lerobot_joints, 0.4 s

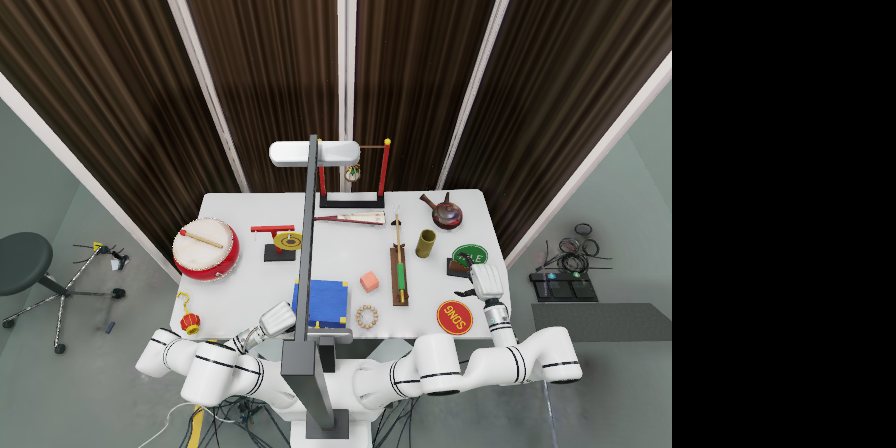R joints 6 -64 1 -87 -91 87 12, 335 -391 219, 43 64 -63, 85 -6 52, 105, tips -16 70 141, -23 160 145, -23 74 84, -38 78 71, -54 82 61. L joints -17 -101 7 -64 126 84 15, 223 104 92, 16 -57 -80, 40 -71 58, 49, tips -5 90 123, 11 129 151, 15 79 82, 32 81 74, 49 84 68. Camera -158 -37 1309, 53 2 -85, 1 -100 -2
{"right_j1.pos": 6.2, "right_j2.pos": -64.4, "right_j3.pos": 1.1, "right_j4.pos": -86.6, "right_j5.pos": -91.5, "right_j6.pos": 87.0, "right_j7.pos": 12.1, "right_grip.pos": 100, "right_thumb_x.pos": -16.4, "right_thumb_y.pos": 70.1, "right_thumb_z.pos": 141.2, "right_index_x.pos": -22.9, "right_index_y.pos": 160.4, "right_index_z.pos": 144.7, "right_middle_x.pos": -23.4, "right_middle_y.pos": 73.6, "right_middle_z.pos": 84.4, "right_ring_x.pos": -37.6, "right_ring_y.pos": 78.0, "right_ring_z.pos": 70.7, "right_little_x.pos": -54.1, "right_little_y.pos": 82.3, "right_little_z.pos": 60.9, "left_j1.pos": -17.4, "left_j2.pos": -100.5, "left_j3.pos": 7.3, "left_j4.pos": -63.7, "left_j5.pos": 126.0, "left_j6.pos": 83.8, "left_j7.pos": 14.6, "left_grip.pos": 47, "left_thumb_x.pos": -4.6, "left_thumb_y.pos": 89.5, "left_thumb_z.pos": 123.4, "left_index_x.pos": 11.0, "left_index_y.pos": 128.8, "left_index_z.pos": 150.6, "left_middle_x.pos": 15.1, "left_middle_y.pos": 79.5, "left_middle_z.pos": 82.4, "left_ring_x.pos": 32.1, "left_ring_y.pos": 81.0, "left_ring_z.pos": 74.5, "left_little_x.pos": 49.1, "left_little_y.pos": 84.3, "left_little_z.pos": 67.6}

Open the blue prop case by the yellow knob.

{"right_j1.pos": 6.2, "right_j2.pos": -64.4, "right_j3.pos": 1.1, "right_j4.pos": -86.6, "right_j5.pos": -91.5, "right_j6.pos": 87.0, "right_j7.pos": 12.1, "right_grip.pos": 100, "right_thumb_x.pos": -16.4, "right_thumb_y.pos": 70.0, "right_thumb_z.pos": 141.2, "right_index_x.pos": -22.9, "right_index_y.pos": 160.4, "right_index_z.pos": 144.7, "right_middle_x.pos": -23.4, "right_middle_y.pos": 73.6, "right_middle_z.pos": 84.4, "right_ring_x.pos": -37.6, "right_ring_y.pos": 78.0, "right_ring_z.pos": 70.7, "right_little_x.pos": -54.1, "right_little_y.pos": 82.3, "right_little_z.pos": 60.9, "left_j1.pos": -18.2, "left_j2.pos": -110.2, "left_j3.pos": 7.8, "left_j4.pos": -50.3, "left_j5.pos": 127.8, "left_j6.pos": 88.0, "left_j7.pos": 10.1, "left_grip.pos": 55, "left_thumb_x.pos": -4.6, "left_thumb_y.pos": 89.9, "left_thumb_z.pos": 122.8, "left_index_x.pos": 11.0, "left_index_y.pos": 128.7, "left_index_z.pos": 150.6, "left_middle_x.pos": 15.1, "left_middle_y.pos": 79.5, "left_middle_z.pos": 82.4, "left_ring_x.pos": 32.1, "left_ring_y.pos": 81.0, "left_ring_z.pos": 74.5, "left_little_x.pos": 49.1, "left_little_y.pos": 84.3, "left_little_z.pos": 67.6}
